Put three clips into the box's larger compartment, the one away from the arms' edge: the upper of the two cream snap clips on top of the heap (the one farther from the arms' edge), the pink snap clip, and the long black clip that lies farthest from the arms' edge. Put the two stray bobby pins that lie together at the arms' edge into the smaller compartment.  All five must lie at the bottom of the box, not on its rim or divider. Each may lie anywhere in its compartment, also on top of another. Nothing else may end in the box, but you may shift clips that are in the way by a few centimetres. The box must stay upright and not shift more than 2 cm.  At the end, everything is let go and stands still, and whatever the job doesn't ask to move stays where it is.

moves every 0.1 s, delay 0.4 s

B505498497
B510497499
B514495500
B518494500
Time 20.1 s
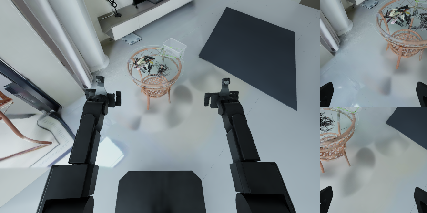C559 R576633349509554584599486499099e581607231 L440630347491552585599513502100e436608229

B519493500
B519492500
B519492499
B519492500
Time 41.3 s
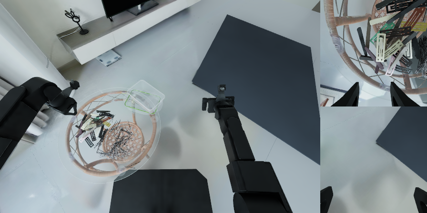C559 R576643348509555583599486499099e579608231 L404634319499600500592501460037e390576242

R500525502e507562500 L505532496e485544498
R500522502e507559500 L505529496e485541498
R500520502e507557500 L505527496e485539498
R500518502e507555500 L505525496e485537498
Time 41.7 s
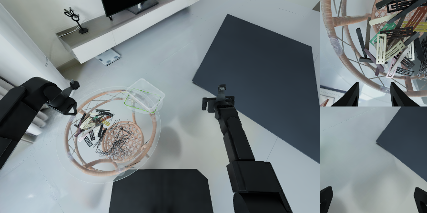C559 R576642348509555583599486499099e579608231 L403634319499600500592501460037e390576242

R500517503e507553500 L505524497e485536498
R501517502e507550500 L503523497e485534498
R500518502e507549500 L502523496e486533498
R500518502e507547500 L501523496e487532498
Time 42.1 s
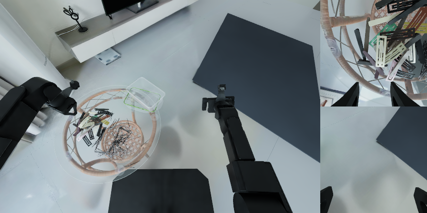C559 R576642348509555583599486499099e579608231 L404634319500600500592500461037e390576242

R500518501e506545500 L502523497e488531499
R501518501e506543500 L502523497e489530499
R502518501e506541500 L502523497e490529499
R502519501e506539500 L502522499e491528500
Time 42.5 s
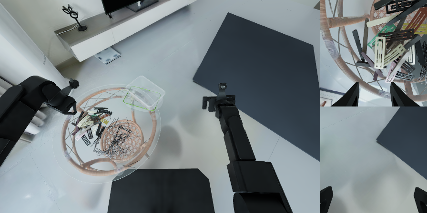C559 R575640348509555583599486499099e579608231 L404632319500600500592500460037e389575242

R502519501e506537500 L502521499e492527500
R502518501e506535500 L502521499e493527500
R501518501e505533500 L503520500e494526500
R501518501e505531500 L502520500e495525500
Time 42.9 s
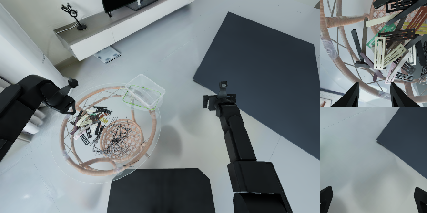C559 R575637348509555583599486499099e579608231 L404631318500600500592500460037e388574241

R500519501e504529500 L502519501e496524500
R500519501e504527500 L502519501e496523501
R499519501e503526500 L502518502e497522501
R499519501e502524500 L502518503e499522501
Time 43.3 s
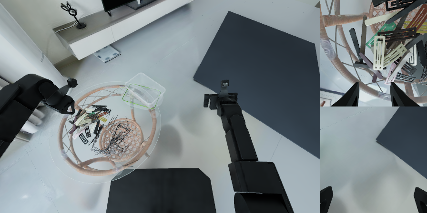C559 R576635349509555583599486498099e580608231 L404629318500600499592500460037e387573241

R499519501e502522500 L502518503e500522501
R499518501e502520500 L503517502e500520501
R499515501e502517500 L503515502e500517501
R499512500e502514500 L503511502e500514501
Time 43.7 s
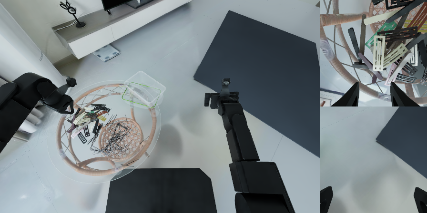C559 R576634349509555583599486498099e580608231 L404628317500600499592500460037e386572241

R499509500e502511500 L503508502e500511500
R499506500e501508500 L502505502e500508500
R499504500e501505500 L502502502e500505500
R499502500 L502500502
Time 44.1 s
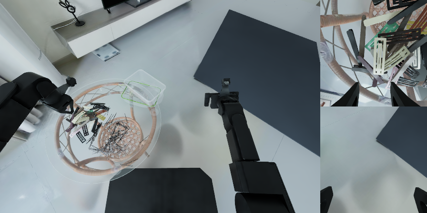C559 R576634349509555583599486498099e580607231 L404628317500600499592500460037e386571241

R499502500 L503500502
R499502500 L503500502
R500502500 L503500502
R500502500 L503500502
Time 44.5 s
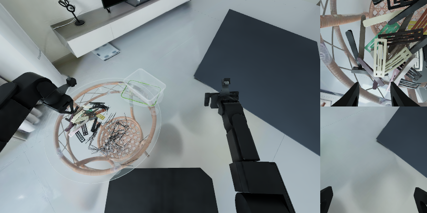C559 R576633349509554584599486499099e581607231 L404628317499600499592500460037e386571241

R500502500 L503500502
R500502500 L502500501
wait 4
L503506503498501496500
L507512507497502492500
L508518510495501489500
L507521508493501489500e500488525
L503524504494499494500e497485522
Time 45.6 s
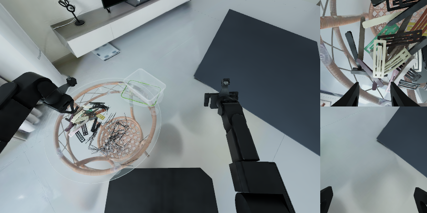C559 R576634349509554583599486499099e581607231 L405628318501600499591499458037e387572243

L492523499496500502500
L487519495497499503500
L490516495497499502500
L495511497e495489507
